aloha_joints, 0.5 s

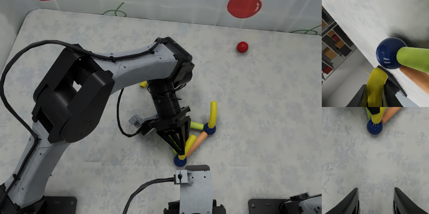R joints 105 89 70 -77 27 102, 11 -53 134, 46 3 -89, 7 -100 1, 36. L joints -47 137 103 -88 54 -104, 145 -45 66, -80 -32 -50, 60 -44 -67, 17. Camera -20 -1 678, 41 1 -91, 1 -100 -1
[-0.823, 2.384, 1.802, -1.543, 0.941, -1.809, 0.17, 1.831, 1.560, 1.228, -1.342, 0.472, 1.781, 0.37]

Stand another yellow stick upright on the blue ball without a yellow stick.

[-0.825, 2.384, 1.786, -1.533, 0.942, -1.813, 0.03, 1.831, 1.560, 1.228, -1.342, 0.472, 1.781, 0.37]
